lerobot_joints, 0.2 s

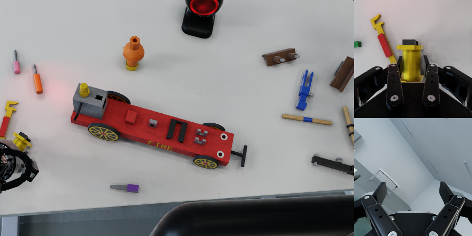R joints 53 -22 41 22 12 29 32, 647 -432 385, 92 -10 38, -36 -61 71, 87. L joints -18 58 -28 -95 -55 28 -7, 322 375 20, 46 -3 -89, -55 -80 -25, 37. Camera 3 197 883, 41 -18 -89, -9 -98 16
{"right_j1.pos": 53.0, "right_j2.pos": -22.2, "right_j3.pos": 40.6, "right_j4.pos": 22.2, "right_j5.pos": 12.1, "right_j6.pos": 28.9, "right_j7.pos": 31.7, "right_grip.pos": 100, "left_j1.pos": -17.9, "left_j2.pos": 57.8, "left_j3.pos": -28.5, "left_j4.pos": -95.4, "left_j5.pos": -55.3, "left_j6.pos": 28.5, "left_j7.pos": -7.2, "left_grip.pos": 43}

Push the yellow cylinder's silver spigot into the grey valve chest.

{"right_j1.pos": 53.0, "right_j2.pos": -22.2, "right_j3.pos": 40.6, "right_j4.pos": 22.2, "right_j5.pos": 12.1, "right_j6.pos": 28.9, "right_j7.pos": 31.7, "right_grip.pos": 100, "left_j1.pos": -18.8, "left_j2.pos": 58.1, "left_j3.pos": -27.9, "left_j4.pos": -95.3, "left_j5.pos": -55.6, "left_j6.pos": 28.8, "left_j7.pos": -7.3, "left_grip.pos": 0}
